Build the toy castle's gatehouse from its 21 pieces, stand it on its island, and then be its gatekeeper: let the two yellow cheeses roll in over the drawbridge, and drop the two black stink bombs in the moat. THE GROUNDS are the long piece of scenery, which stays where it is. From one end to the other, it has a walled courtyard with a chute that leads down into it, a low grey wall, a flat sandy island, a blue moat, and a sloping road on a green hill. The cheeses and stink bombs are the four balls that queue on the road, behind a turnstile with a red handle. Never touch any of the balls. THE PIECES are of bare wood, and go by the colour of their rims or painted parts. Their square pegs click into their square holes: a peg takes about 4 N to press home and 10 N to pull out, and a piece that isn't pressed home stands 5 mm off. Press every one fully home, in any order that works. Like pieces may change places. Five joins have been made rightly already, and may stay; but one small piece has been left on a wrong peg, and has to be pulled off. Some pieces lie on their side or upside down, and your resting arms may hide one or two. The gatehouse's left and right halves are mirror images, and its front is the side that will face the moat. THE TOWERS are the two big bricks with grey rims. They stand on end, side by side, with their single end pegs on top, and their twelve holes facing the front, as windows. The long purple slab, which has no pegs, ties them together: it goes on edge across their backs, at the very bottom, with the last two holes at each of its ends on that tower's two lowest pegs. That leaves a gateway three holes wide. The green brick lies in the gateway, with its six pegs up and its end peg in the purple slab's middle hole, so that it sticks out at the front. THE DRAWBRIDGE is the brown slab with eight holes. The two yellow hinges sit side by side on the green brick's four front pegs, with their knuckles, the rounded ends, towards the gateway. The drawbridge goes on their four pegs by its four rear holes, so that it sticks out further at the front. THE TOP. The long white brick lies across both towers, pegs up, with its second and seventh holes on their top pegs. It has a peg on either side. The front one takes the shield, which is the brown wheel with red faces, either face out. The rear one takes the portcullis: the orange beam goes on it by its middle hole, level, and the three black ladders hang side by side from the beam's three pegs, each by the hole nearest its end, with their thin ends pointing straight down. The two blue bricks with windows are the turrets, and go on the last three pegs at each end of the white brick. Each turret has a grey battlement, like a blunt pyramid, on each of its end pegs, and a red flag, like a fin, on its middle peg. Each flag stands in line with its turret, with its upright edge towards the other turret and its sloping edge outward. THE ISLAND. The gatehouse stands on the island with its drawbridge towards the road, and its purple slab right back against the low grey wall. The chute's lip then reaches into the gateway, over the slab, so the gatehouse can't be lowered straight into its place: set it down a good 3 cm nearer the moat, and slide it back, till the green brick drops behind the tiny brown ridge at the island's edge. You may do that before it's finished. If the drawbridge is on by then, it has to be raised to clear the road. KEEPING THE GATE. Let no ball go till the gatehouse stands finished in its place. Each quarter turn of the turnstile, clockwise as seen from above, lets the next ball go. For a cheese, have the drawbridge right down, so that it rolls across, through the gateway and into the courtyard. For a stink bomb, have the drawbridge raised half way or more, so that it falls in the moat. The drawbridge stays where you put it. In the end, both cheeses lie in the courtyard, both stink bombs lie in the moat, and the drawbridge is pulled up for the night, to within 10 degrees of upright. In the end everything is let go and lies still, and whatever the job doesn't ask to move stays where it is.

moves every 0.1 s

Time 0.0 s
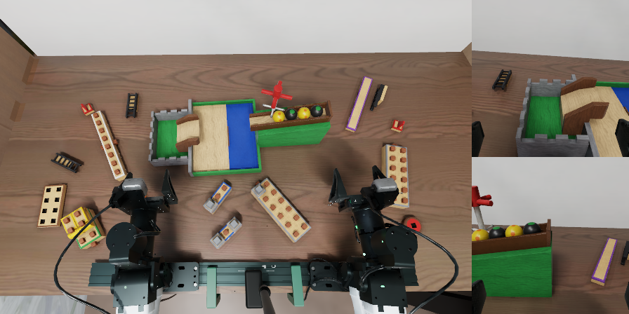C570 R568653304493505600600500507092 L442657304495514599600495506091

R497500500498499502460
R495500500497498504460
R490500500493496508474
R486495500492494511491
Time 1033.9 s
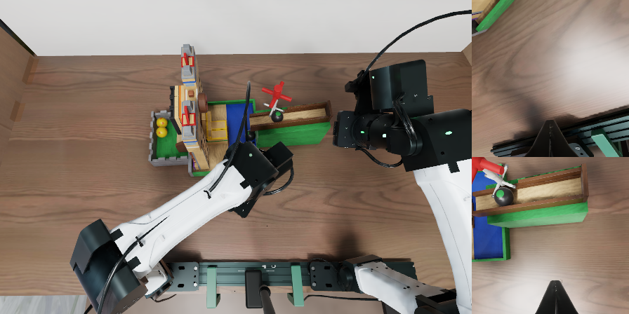C570 R554632321490588547599512499000 L489661286476597503581522445000

R489504511500504496500 L485484450481497477500
R491503510500504496500 L489489462485500483500
R485501515502507494500 L486490469490506484500
R479499522505509492500 L479490472493511485500
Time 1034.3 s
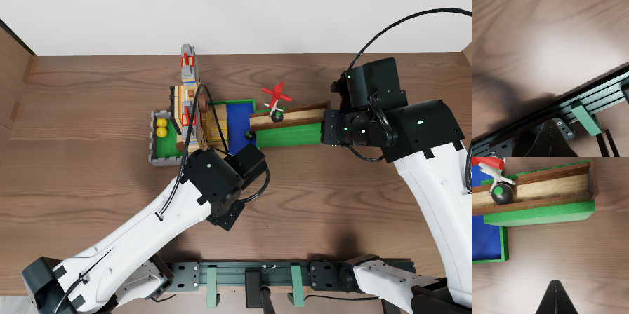C570 R549637324495590544600507498000 L484656277493600494584502445000

R481496521506509493500 L480491477495510487500
R482497521507511493500 L483492484498512491500
R478495522510511492500 L484498490499513496500
R471496525511511491500 L480499492501513499500
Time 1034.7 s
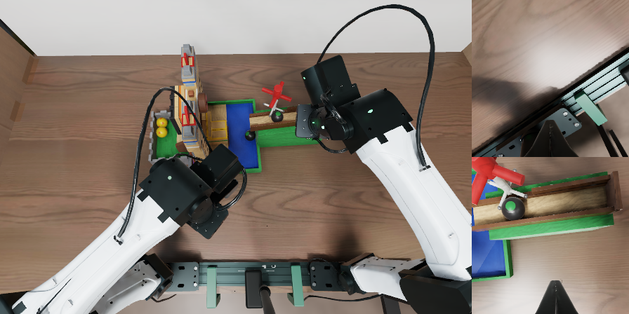C570 R540641329504589546600499494000 L479652275502600497578496438000

R470500523512512491500 L481499494502512500500
R472500523514512492500 L483500496502511502500
R475497520514511494500 L485502497501509503500
R485492516512509496500 L487503496500507503500
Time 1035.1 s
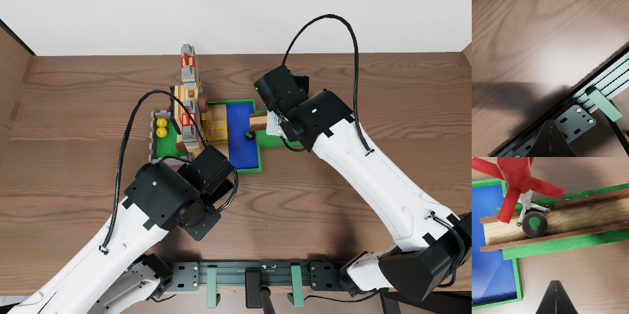C570 R529647335514585551599491489000 L476650276501600501573500431000

R489492515511508497500 L489503494499504502500
R490492514511507498500 L491504493498503501500
R489494513510506498500 L493505493497502500500
R490495511508505498500 L493505493497502500500
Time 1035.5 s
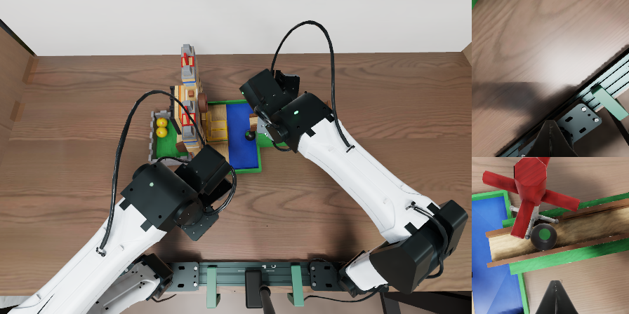C570 R526649338518581555598489484000 L475650276500600502571501430000

R492494510508505498500 L494505493497502500500
R494491508507504499500 L495504492497502500500
R496490508507503500500 L495504492497501500500
R497492509506503500500 L495504492497501500500
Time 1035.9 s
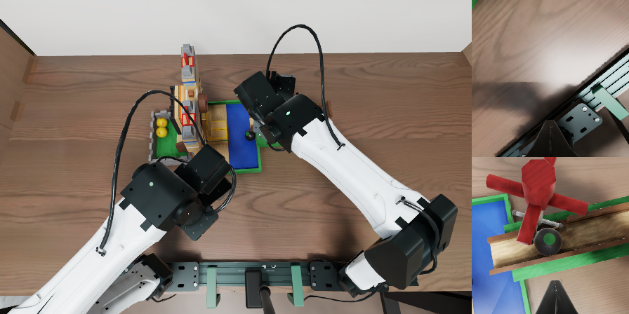C570 R524650339519580557598489483000 L475650276500600502571501430000

R498495509505503500500 L495504492497501500500
R499498509505503499500 L495504492497501500500
R500497508505503499500 L495504492497501500500
R502496505504503498500 L496504494
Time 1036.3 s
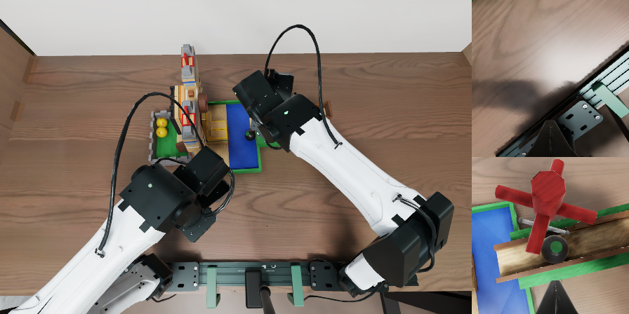C570 R523650341518579559598491482000 L473651275500600501571501429000

R503497503502502498500 L498503496
R503497503502502498500 L499501498
R502497502502502498500 L500501498
R501497502502502498500
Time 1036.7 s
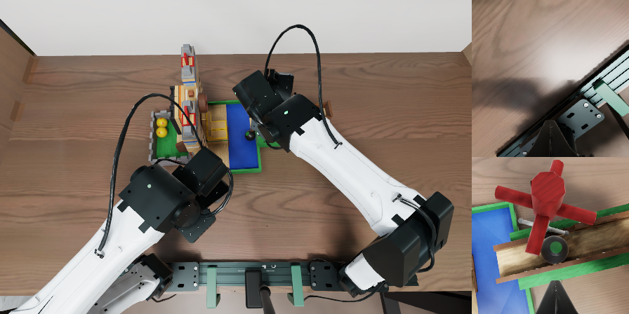C570 R523650341519579559598490482000 L473651275499600501571501429000

R502497502502502498500 L500501498
R502497502502502498500 L500501498
R502496502502502498500 L500501498
R502496502503502498500 L500501498
R502496502503502498500 L500501498
R502497502502502498500
R503497502502502498500
R503497502502502498500
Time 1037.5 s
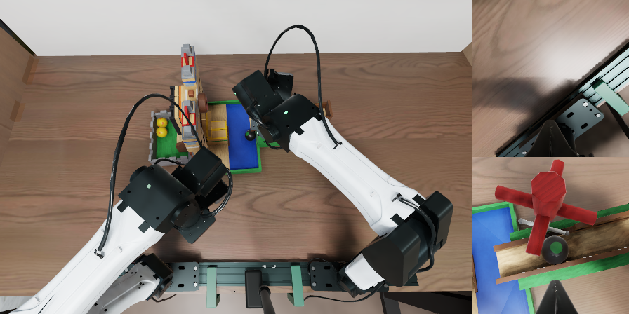C570 R523650341519579559598490482000 L473651274500600500570500429000

R502497502502502498500
R502497502502502498500
R502497502502502498500
R502496502502502498500
R502496502502502498500
R502496502502502498500
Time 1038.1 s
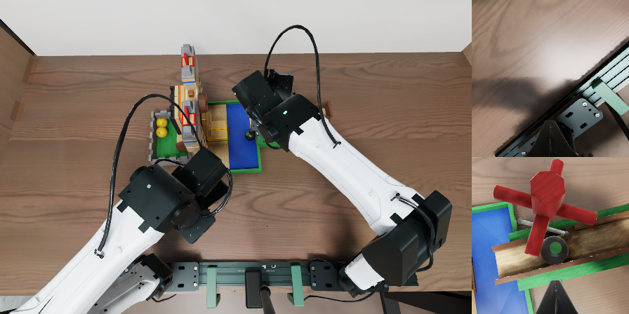C570 R523650341519578559598490482000 L473651274500600500570500429000

R502495502502502499500
R502495502502502499500
R502495501502502499500
R501495501502502499500
R502495501502502499500
R502495502502502499500
R502495502502502499500
R502495502502502499500
R502495502502502499500
R502495501502502499500
R501495501
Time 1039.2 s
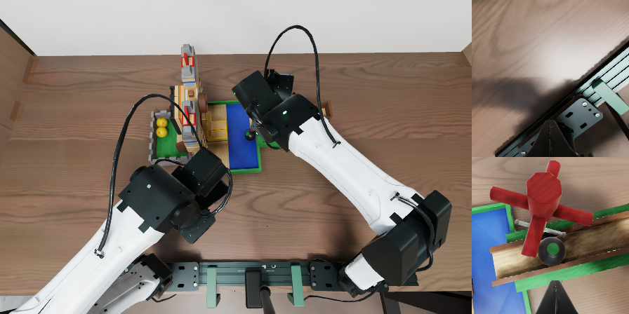C570 R524650341521578559598489481000 L473651274500600500570500429000

R500496502
R500496502
R500491503
R500486505
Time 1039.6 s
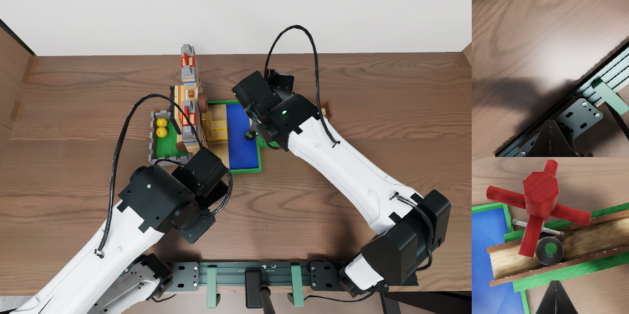C570 R524650341521578559597488481000 L473651274500600500570500429000

R499486505
R498488505503500501500
R499495502
R499499500
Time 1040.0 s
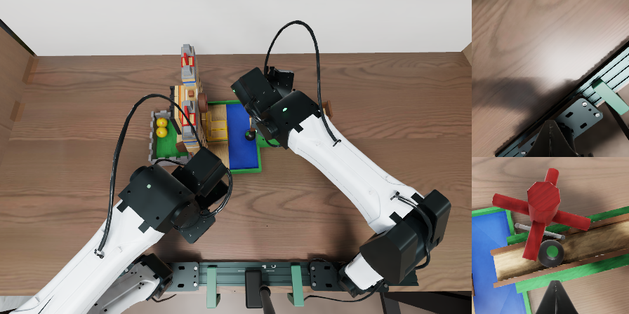C570 R524649342521578559597488481000 L473651274500600500570500429000

hold
R501502499
R502504498
R502503497
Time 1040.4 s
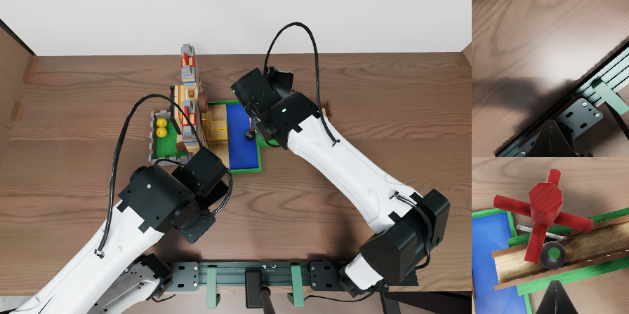C570 R524649342521577560597489480000 L473651274500600500570500429000

R502501497
R502499498
R502499498
R501498498
R501498498
R501498498
R502498498
R501498498
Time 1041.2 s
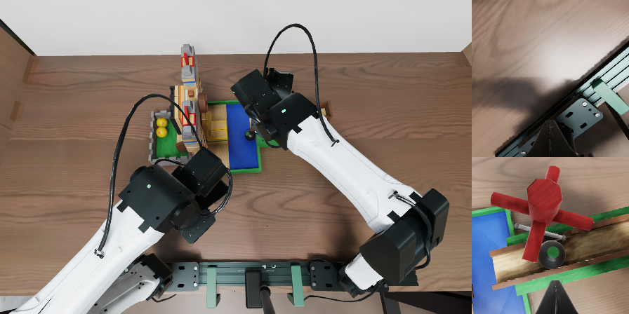C570 R524650342521577560597488480000 L473651274500600500570500429000

R501498498
R501497499
R501497498
R501497498
R501497498
R501497498
R501497498
R501496499
